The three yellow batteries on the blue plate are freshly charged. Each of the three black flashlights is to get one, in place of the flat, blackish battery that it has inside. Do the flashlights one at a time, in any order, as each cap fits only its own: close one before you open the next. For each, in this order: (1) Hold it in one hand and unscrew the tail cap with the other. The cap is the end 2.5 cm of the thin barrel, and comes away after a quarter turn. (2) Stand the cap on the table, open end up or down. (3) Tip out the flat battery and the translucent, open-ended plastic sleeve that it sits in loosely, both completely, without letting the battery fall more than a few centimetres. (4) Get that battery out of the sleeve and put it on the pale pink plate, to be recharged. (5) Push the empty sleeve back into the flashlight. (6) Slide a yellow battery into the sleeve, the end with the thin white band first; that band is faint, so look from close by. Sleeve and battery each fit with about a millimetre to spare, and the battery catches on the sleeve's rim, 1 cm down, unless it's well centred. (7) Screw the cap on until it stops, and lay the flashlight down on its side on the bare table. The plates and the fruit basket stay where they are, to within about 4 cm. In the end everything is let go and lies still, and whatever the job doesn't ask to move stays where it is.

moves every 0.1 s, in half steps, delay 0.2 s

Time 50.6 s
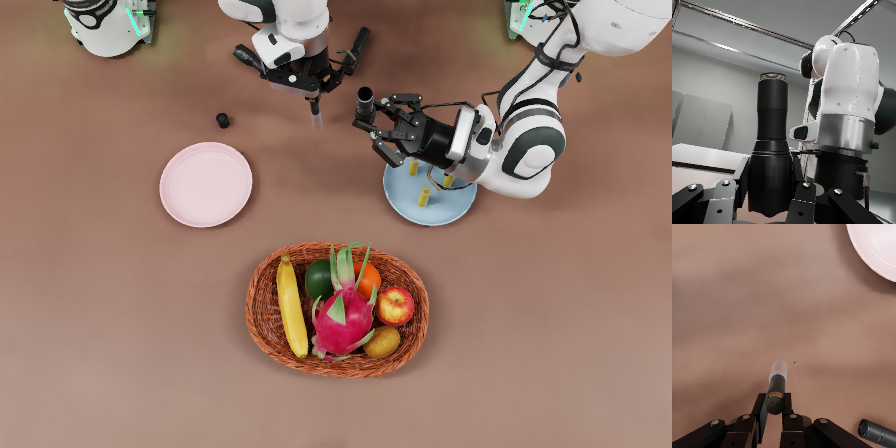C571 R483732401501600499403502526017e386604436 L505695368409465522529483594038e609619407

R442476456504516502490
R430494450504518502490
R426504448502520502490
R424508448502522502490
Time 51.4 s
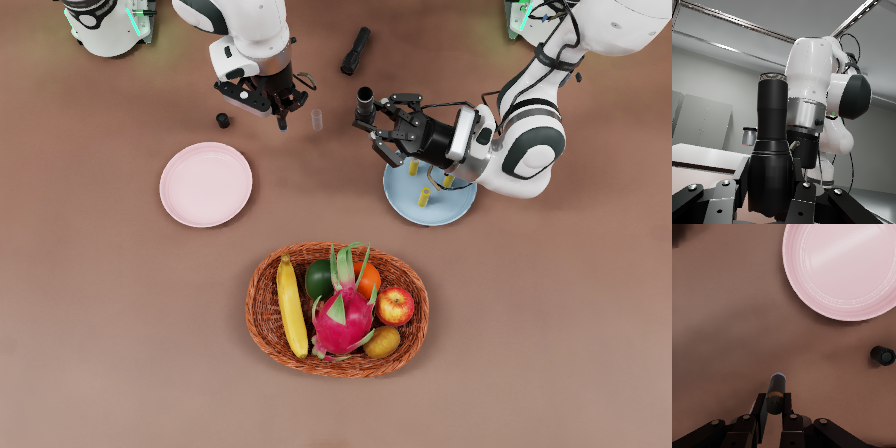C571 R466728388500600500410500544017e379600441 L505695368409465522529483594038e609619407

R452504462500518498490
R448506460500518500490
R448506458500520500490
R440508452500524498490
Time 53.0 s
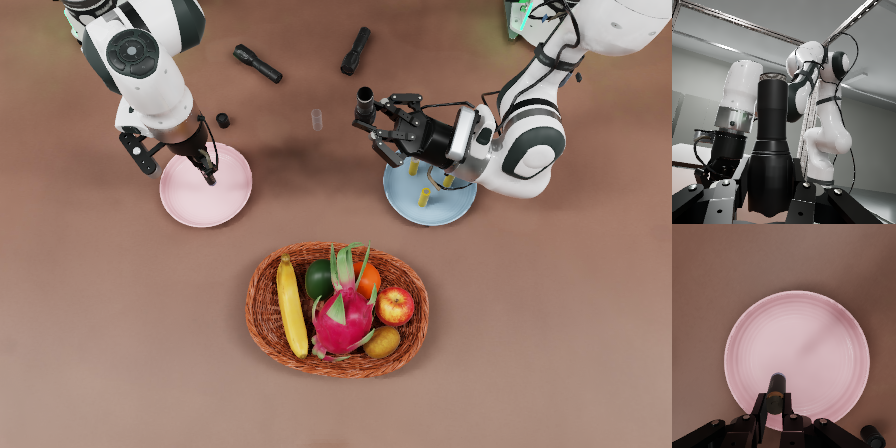C571 R429733359499600499438501578017e372599438 L505695368409465522529483594038e609619407

R476544466504512498490
R488552474504506500490
R496556478
R506554484
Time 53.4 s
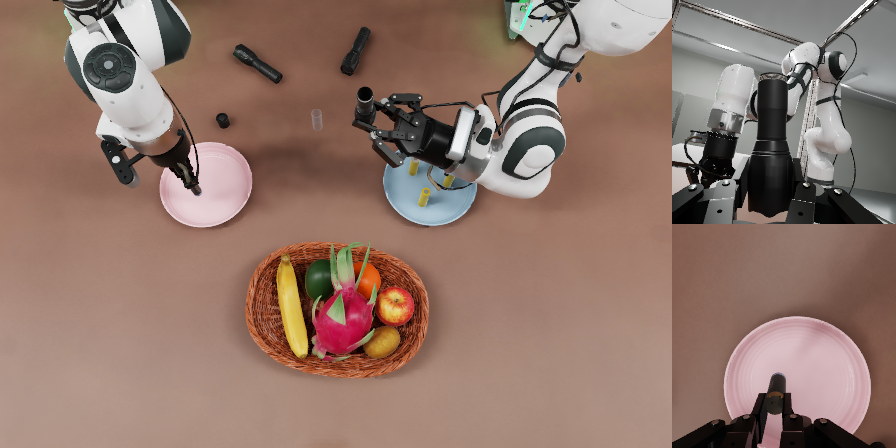C571 R422735355500600498445501583017e371599436 L505695368409465522529483594038e609619407

R508550486
R510544486
R508538486
R508536486
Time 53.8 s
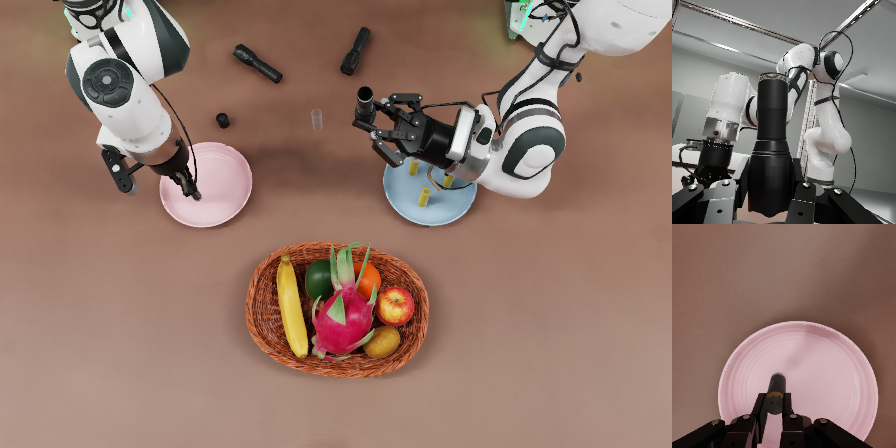C571 R422741354501600500446501584017e371601432 L505695368409465522529483594038e609619407

R508536486
R508536488
R508532488
R508528488
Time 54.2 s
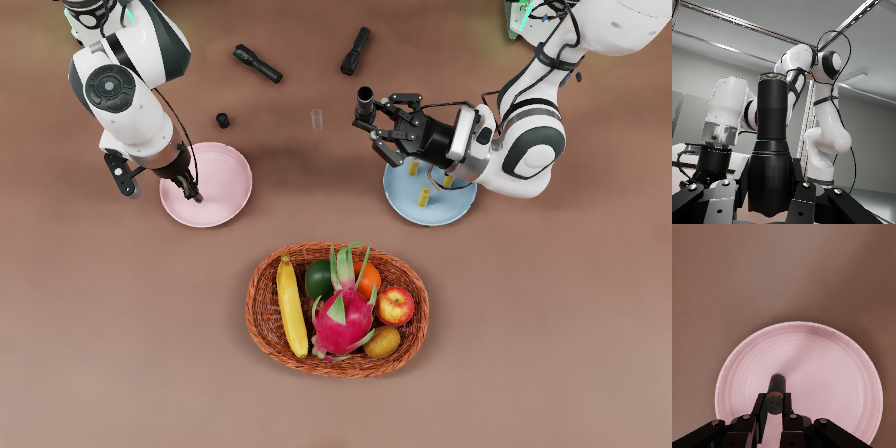C571 R421743354501600500446501584017e371602430 L505695368409465522529483594038e609619407

R510524488
R510520488
R510518488
R510512488
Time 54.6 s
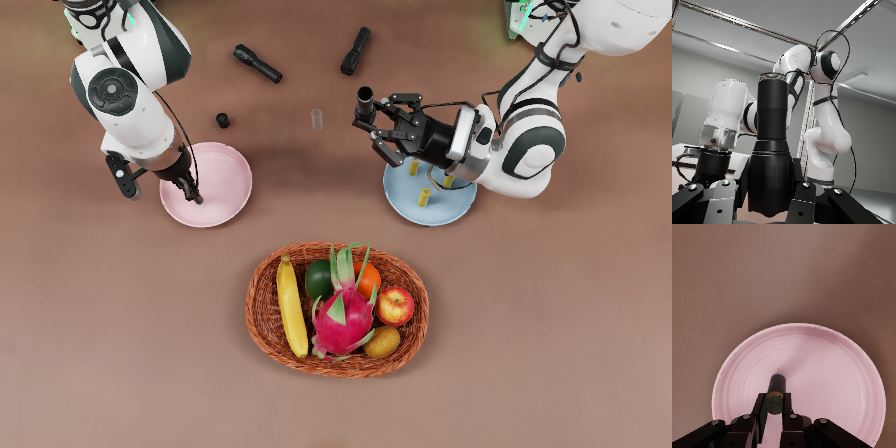C571 R421745354501600500446501584017e372603429 L505695368409465522529483594038e609619407

R508506490
R504506494
R502506498
R502504498
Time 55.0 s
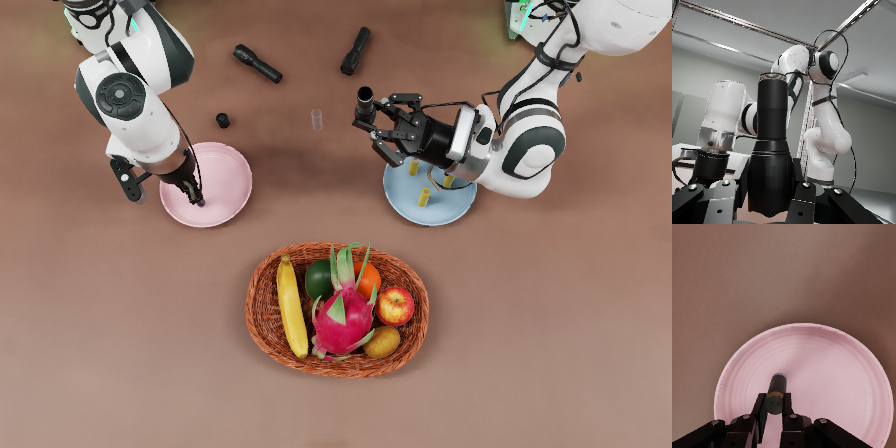C571 R422746352500600500445500583018e372604427 L505695368409465522529483594038e609619407

R502504500
R502504500
R502504500
R502504500
R502504500
R502504500
R502504500
R502504500
R502504500500500498540
R502504500500500498540
R502504500500500498540
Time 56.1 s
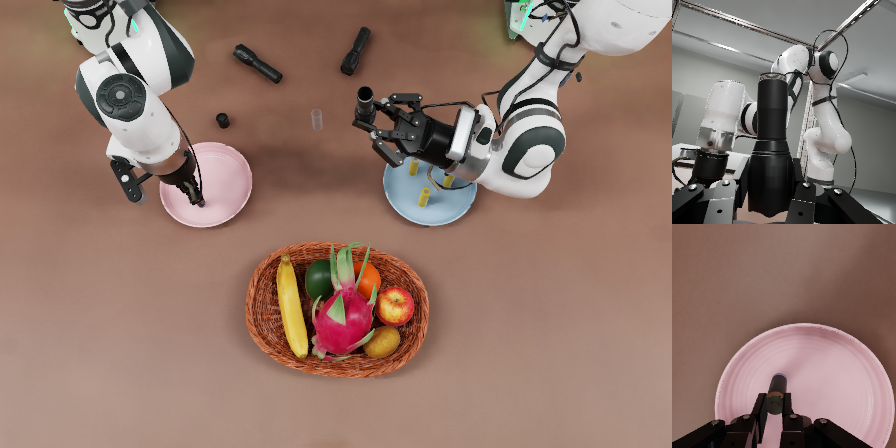C571 R422747352499600500445500583018e372604427 L505695368409465522529483594038e609619407

R500502500500500500529
R498496502500500500515
R496492502
R496490502
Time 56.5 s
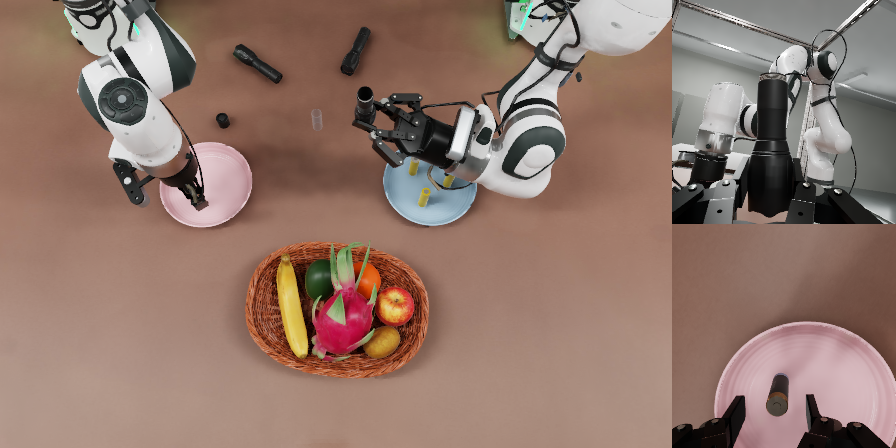C571 R423748352500600500445500584057e373605425 L505695368409465522529483594038e609619407

R496490504
R496490504
R496492504
R496492504
R496492504
R494492504
R494464506
R494438508
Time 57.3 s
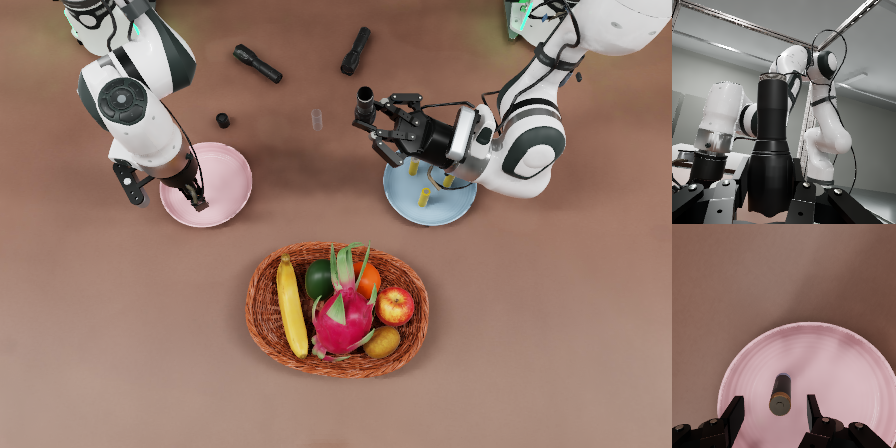C571 R423748351500600500445501584058e372604426 L505695368409465522529483594038e609619407

R518440528502486500500
R546452546502474500500
R558474554504472498500
R568490566506466496500
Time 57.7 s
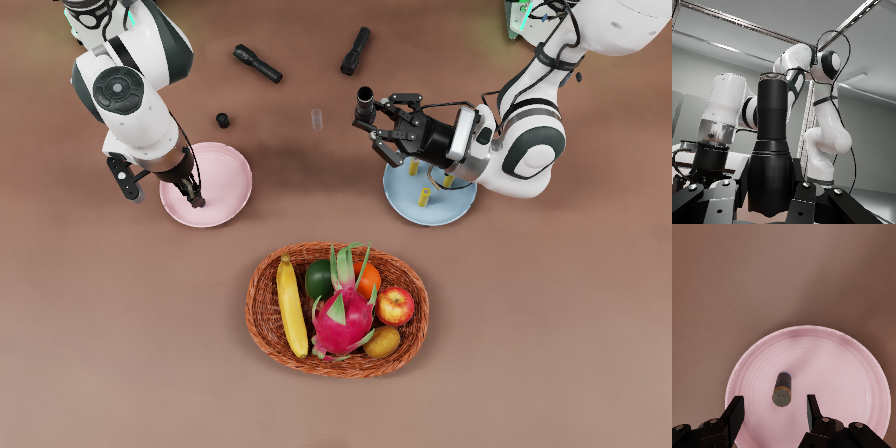C571 R423741351499600498442501582058e372602430 L505695368409465522529483594038e609619407

R570498568506462496500
R560500560506466496500
R562496562506466496500
R566494564506462498500
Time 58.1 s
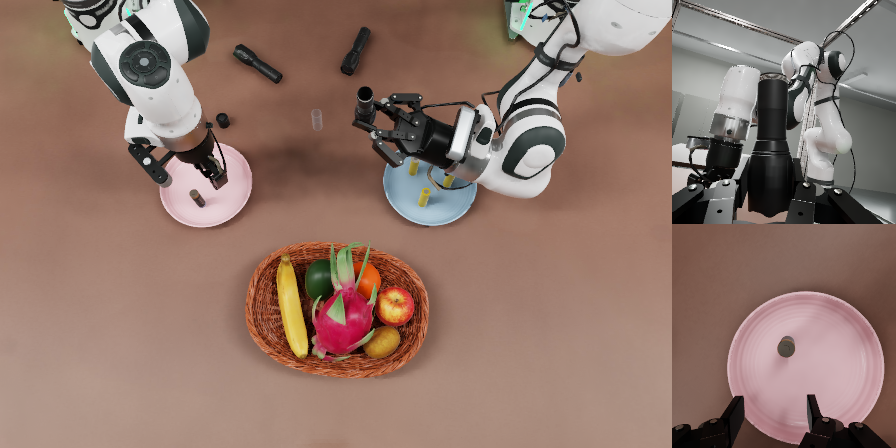C571 R433738359499600498429501571058e374601434 L505695368409465522529483594038e609619407

R558494558504466498500
R564492560504464498500
R568490560504462498500
R558490552504466498500
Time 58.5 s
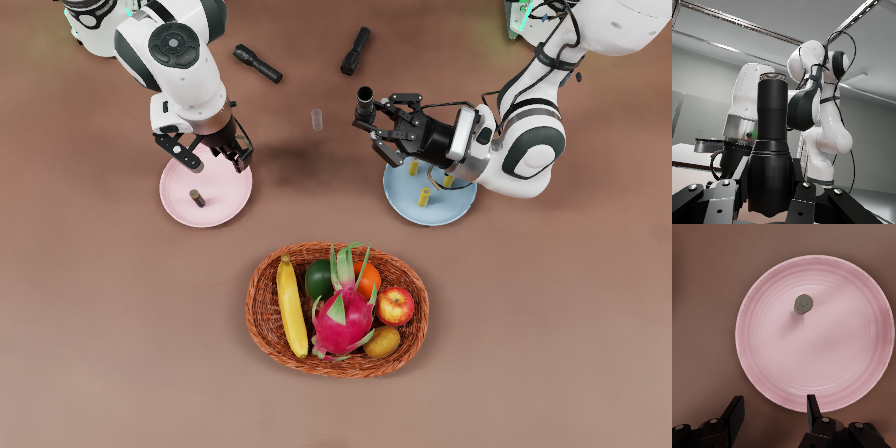C571 R443737367499600498418500557058e376601435 L505695368409465522529483594038e609619407

R564490554504464498500
R568488554504460500500
R564490546504464500500
R570490548504462500500
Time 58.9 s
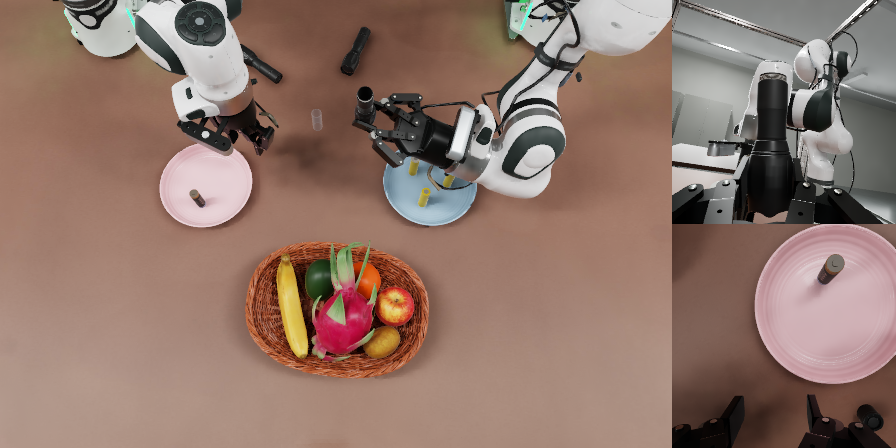C571 R451736375500600498409501542058e377600437 L505695368409465522529483594038e609619407

R574492548504460500500
R566494540504464500500
R572498542504462500500
R578500544504458500500
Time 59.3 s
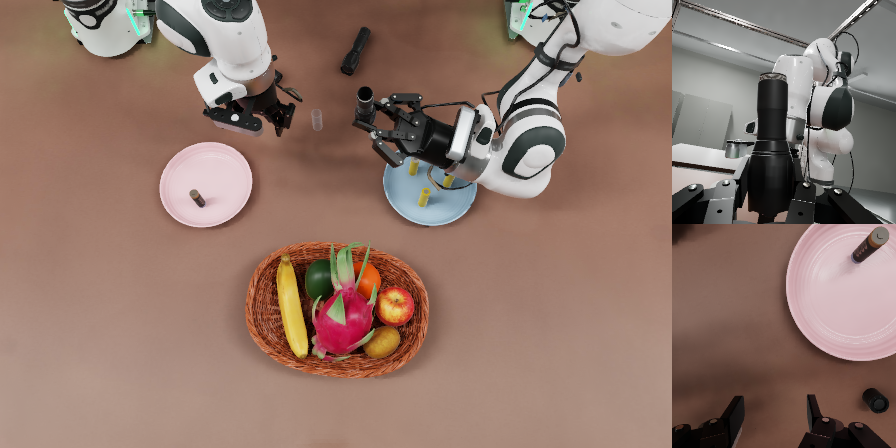C571 R460734383500600498403500525058e379600439 L505695368409465522529483594038e609619407

R572504540504462500500
R578510542506462500500
R576514540506462500500
R576516538506464500500
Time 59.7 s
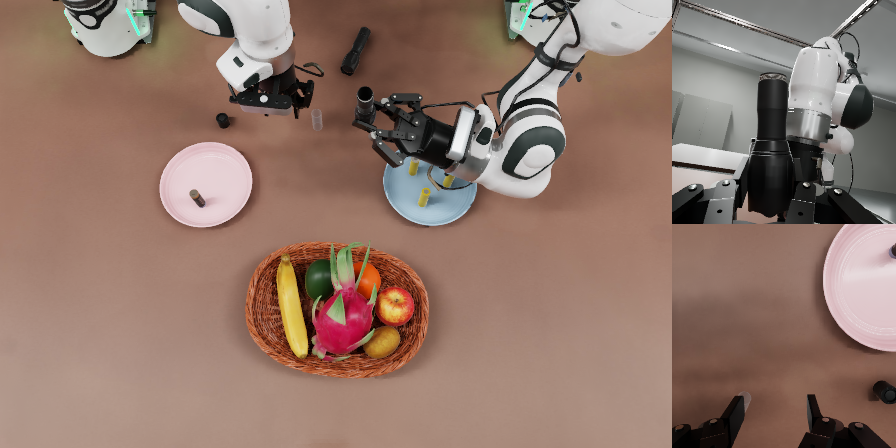C571 R469732391500600497400500507058e381601440 L505695368409465522529483594038e609619407

R562516528506472500500
R552528520508478500500
R542534512508484500500
R538540508506486500500
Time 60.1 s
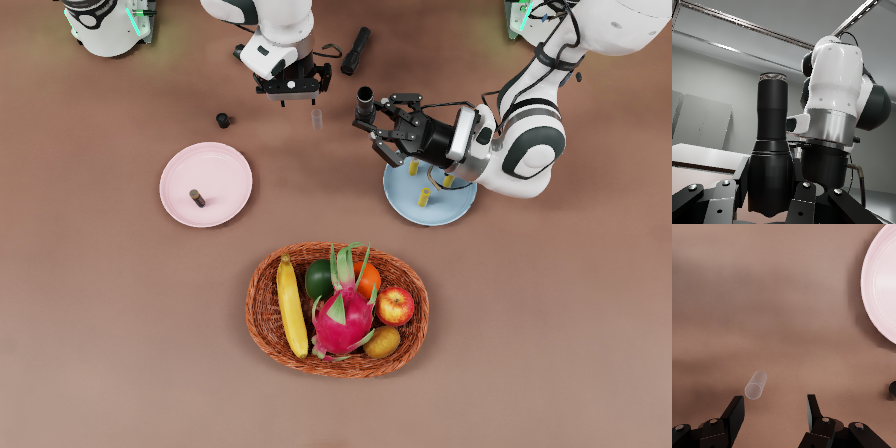C571 R476731397500600497400500492058e384602438 L505695368409465522529483594038e609619407

R536540508506488500500
R536538508506488498500
R536534506506490498500
R536532506506490496500
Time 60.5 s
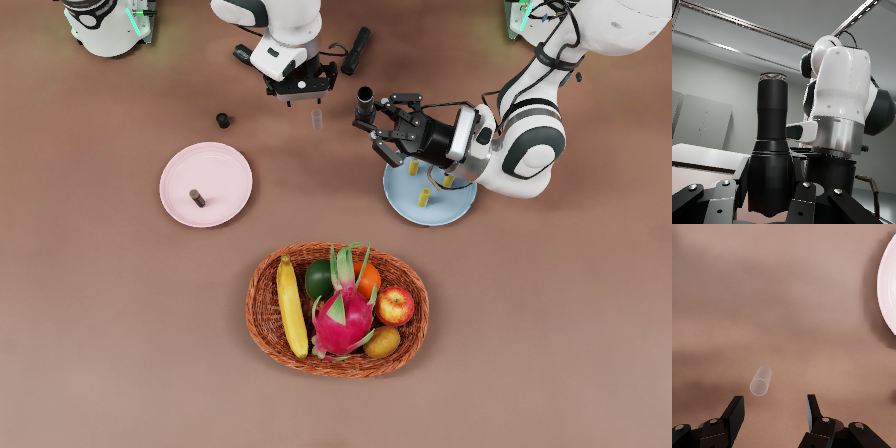C571 R479734398499600498401499487058e386604436 L505695368409465522529483594038e609619407

R536532504504490496500
R536530504504490496500
R532526502504492496500
R530522498504494498500
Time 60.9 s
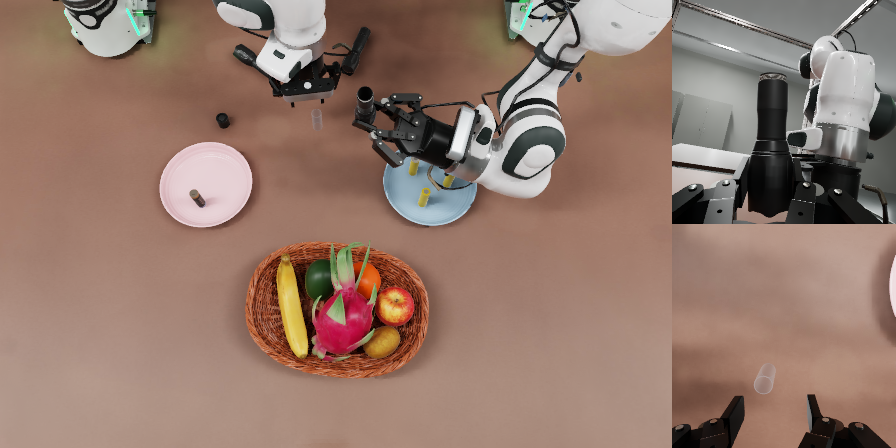C571 R480737400499600498401499484058e387605434 L505695368409465522529483594038e609619407

R526518496504496498500
R524518494504496498500
R522518496504498498500
R522518496504498498500
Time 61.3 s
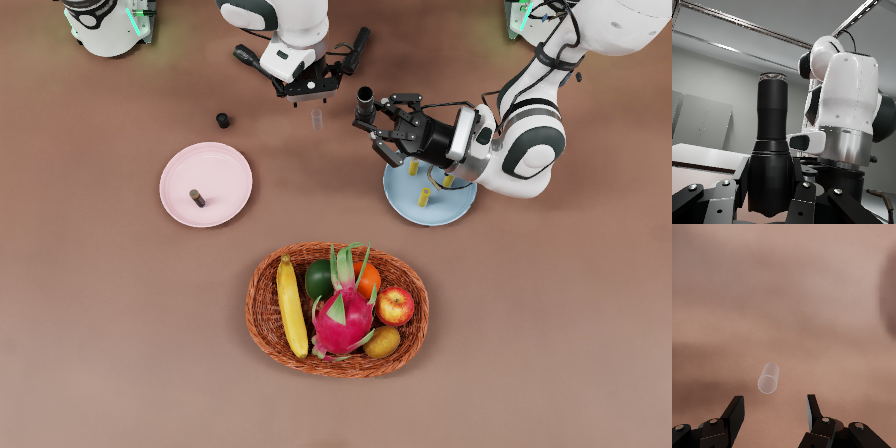C571 R481737400499600498402499482058e388606434 L505695368409465522529483594038e609619407

R520518498504498498500
R516514498
R510508498
R504502498
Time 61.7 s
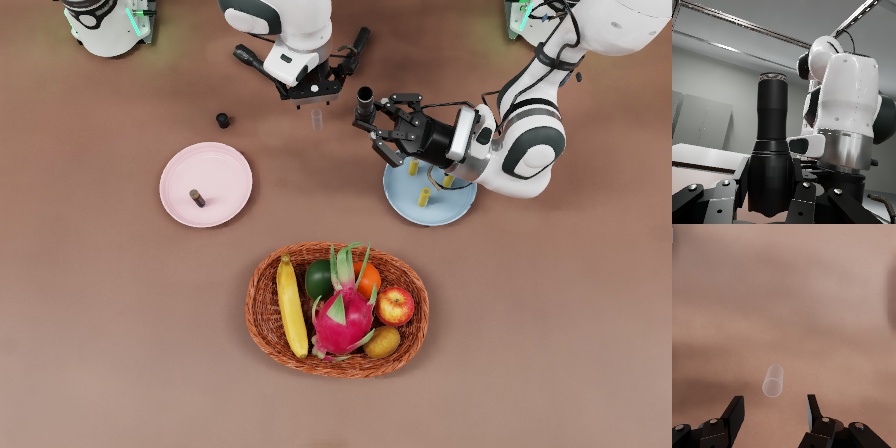C571 R483739400499600499402499482058e389607432 L505695368409465522529483594038e609619407

R500496500
R498492500
R496492502
R496494502
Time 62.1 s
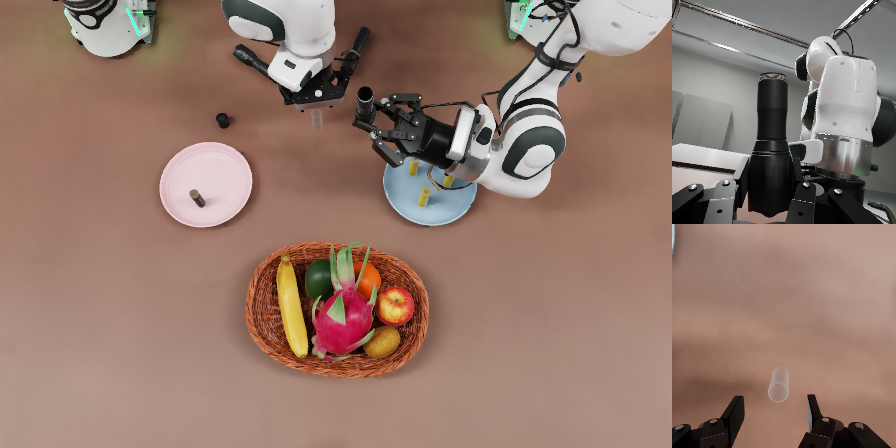C571 R484741400500600500402500481058e391608430 L505695368409465522529483594038e609619407

R494494500
R494494500
R494494500
R494494500
R494494500
R494496502
R492498502
R492500504
R492502504
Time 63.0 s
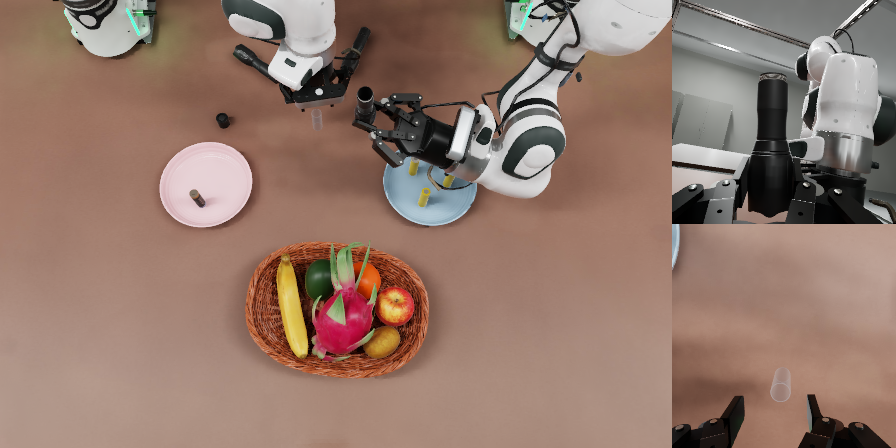C571 R485740399500600500402500481058e390608430 L505695368409465522529483594038e609619407

R494502502
hold
hold
hold
